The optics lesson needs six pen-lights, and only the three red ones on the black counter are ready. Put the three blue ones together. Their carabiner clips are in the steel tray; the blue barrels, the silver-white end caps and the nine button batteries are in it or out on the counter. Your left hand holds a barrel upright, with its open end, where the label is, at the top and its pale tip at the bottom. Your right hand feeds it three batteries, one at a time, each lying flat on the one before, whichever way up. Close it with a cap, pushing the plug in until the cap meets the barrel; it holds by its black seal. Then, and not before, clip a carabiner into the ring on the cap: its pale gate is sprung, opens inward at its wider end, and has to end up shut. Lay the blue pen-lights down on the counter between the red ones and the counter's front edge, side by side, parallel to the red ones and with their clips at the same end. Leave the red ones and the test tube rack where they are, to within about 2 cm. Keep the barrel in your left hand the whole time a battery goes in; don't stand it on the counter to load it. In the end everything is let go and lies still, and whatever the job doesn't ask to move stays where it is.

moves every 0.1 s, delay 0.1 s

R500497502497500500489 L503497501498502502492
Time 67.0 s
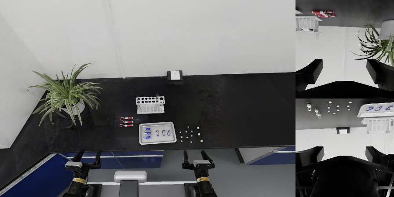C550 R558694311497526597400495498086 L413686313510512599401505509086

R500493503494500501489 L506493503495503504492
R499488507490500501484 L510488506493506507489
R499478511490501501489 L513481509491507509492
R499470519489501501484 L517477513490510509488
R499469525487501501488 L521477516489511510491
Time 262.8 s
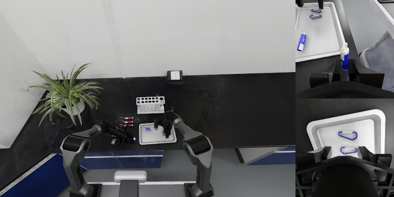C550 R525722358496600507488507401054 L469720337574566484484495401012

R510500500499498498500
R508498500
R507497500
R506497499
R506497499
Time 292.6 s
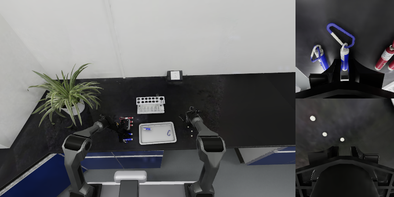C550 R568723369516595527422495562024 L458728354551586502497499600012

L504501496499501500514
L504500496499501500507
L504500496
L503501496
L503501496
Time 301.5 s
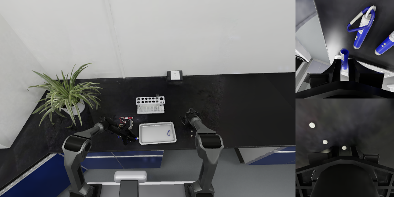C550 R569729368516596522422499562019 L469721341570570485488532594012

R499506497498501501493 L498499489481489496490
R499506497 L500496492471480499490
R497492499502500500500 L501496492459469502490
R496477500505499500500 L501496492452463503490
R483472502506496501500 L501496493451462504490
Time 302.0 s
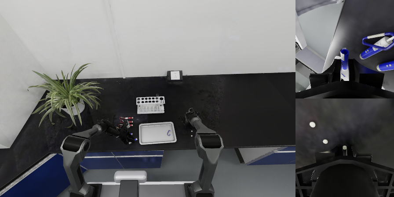C550 R569729368516596522421499562007 L468722339572567486463556574012

R471467505506493502500 L501495494452463504490
R470474504504493502500 L501495494463472502490
R465478503502492503500 L501495494466475501490
R461479504501491503500 L501495494467476501490
R457478504501490503500 L501495494465475502490
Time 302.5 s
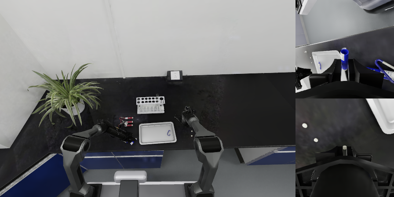C550 R559722369512596526417495556007 L468722339573567486434574513012

R454479503501489503500 L501495494464474502490
R453480501500488503500 L501495494464473502490
R454481499500488504500 L500495494464474502490
R454482497500488504500 L500496494464473503490
R453484495499488504500 L501495494464473503490
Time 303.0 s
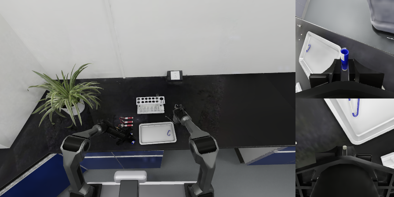C550 R544717370506596527410493544007 L468722338573567487434564460012

R453485494499489504500 L501495494464473503490
R453486492498488504500 L500496495464473503490
R454488489498488504500 L500496495464473503490
R455489488497488503500 L500495495465474503490
R454488487497488503500 L500495495469478502490
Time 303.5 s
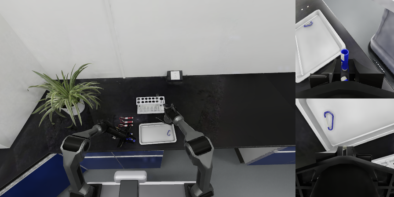C550 R525713368497597524404490528007 L468721338573567487461526412012

R454488485497488504500 L500496495474482501490
R455488483497488504500 L500495495477485500490
R455488481497488504500 L500495494484491499490
R455488480497487504500 L501495494490496498490
R456487479497487505500 L501496494494500497490
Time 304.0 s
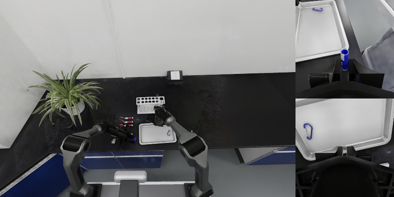C550 R508711362491598518401489512007 L468721338573567487484498401012

R457487477497487505500 L500496494496501497490
R457487475497487504500 L500495495496501497490
R459487474497488504500 L500495495496501497490
R460487473496488504500 L500496494496502497490
R461488472496488504500 L500497496498501498490
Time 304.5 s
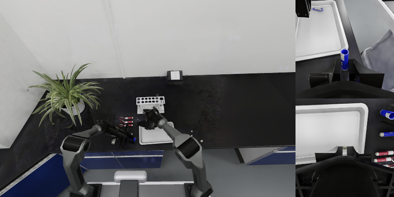C550 R492709354486598513401486496007 L468721338573566486485496401012

R466488475497489504500 L500498498
R471489477497490504500
R476489479497492504500
R479490482497493504500
R481490483498494503500
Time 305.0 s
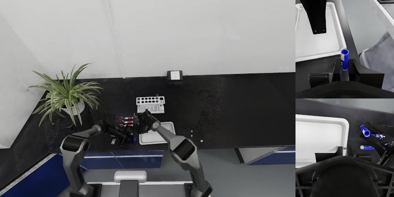C550 R481708347482598507403484484007 L468720337574565485484495401012

R485490487498495503500
R487492489498496503500
R488492490498496503500
R488493489498497503500
R487493489498496503500
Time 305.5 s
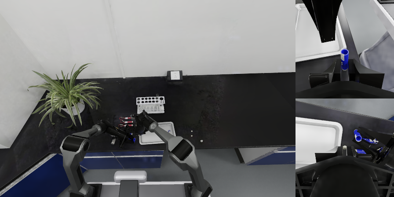C550 R477708344482598504404483479007 L468720337574565485484495401012

R486493489498496503500
R488492490499497503500
R491491491499498503500
R493490492499498503500
R494490493499499503500
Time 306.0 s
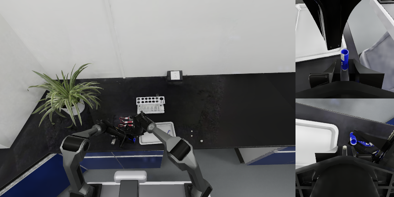C550 R474709343481598503404483477007 L468720337574565485484495401012

R494490494499499503500
R494490494499499503500
R495491495
R497493496
R498494498
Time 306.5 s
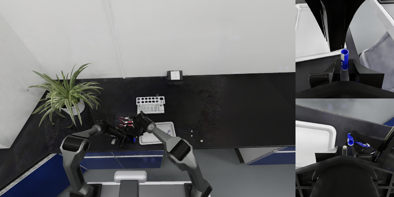C550 R473708342480598502405481477007 L468720337574565485484495401012

R500495499
R500497500
hold
hold
hold
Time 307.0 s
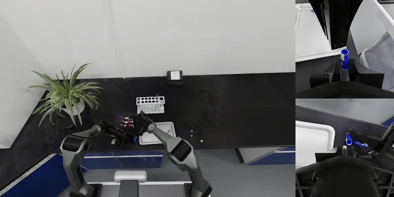C550 R473706341479598502405480476007 L468720337574565485484495401012

R496504497
R493506495501500501500
R492508494502501502500
R492509495
R495507498
R498504500
R500504501
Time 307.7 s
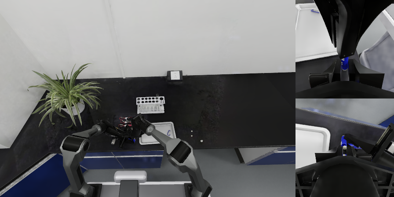C550 R470708339477597503406479475007 L468720337574565485484495401012

R501504501
R501504501
R501504501
R501505501
R501507501499500499500
R501508500
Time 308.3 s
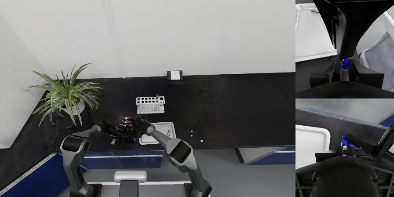C550 R470709339477597504405479476007 L468720337574565485484495401012

R501510500498500498500
R501511500
R501510500
R501508500
R501506500
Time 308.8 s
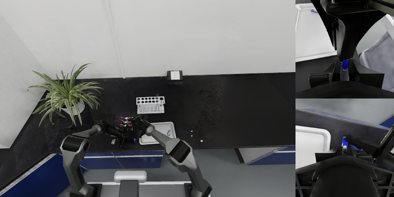C550 R470710339478598503405479476007 L468720337574565485484495401012

R500506500
R500506500
R501506500
R501505500
R500503501
R500503501
R501503500
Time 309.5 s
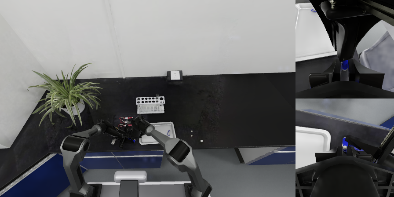C550 R470711339478598503405480476007 L468720337574565485484495401012

R501502500
R501502500
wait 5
R500499501
R498497503
R499497502
R500497501
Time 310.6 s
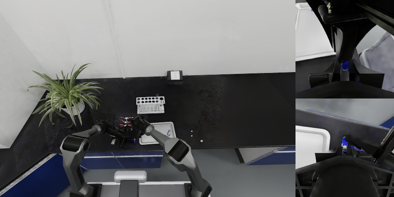C550 R470711339479598502405480476007 L468720337574566485484495401012

R500496501
R500496501
R500497501
R500497501
R500497501
R500497501
R500497501
R500497501
R500498501
R500498501
R500498501
R500498501
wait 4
R500499501501500500508
R499499500501500500508
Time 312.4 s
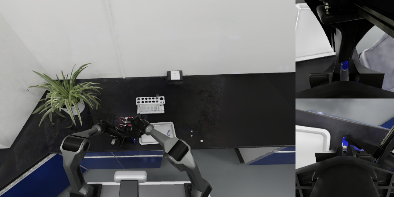C550 R470711339479598501405480476007 L468720337574565485484495401012

R499499500500500501505
hold
hold
hold
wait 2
R499492500501500501500
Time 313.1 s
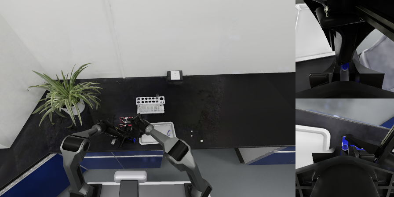C550 R470711340479598502405480477014 L468720337574565484484495401012

R499485500503500502500
R506484504503502502500
R514486508503504502500
R526494516503509500500
R533501522503512498500
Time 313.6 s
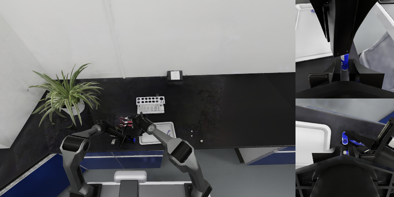C550 R472706341476597506405478478014 L468720337574565484484495401012

R537505524503513497500
R539506524503514497500
R536506521503512497500
R536506519503512497500
R538507519503513496500
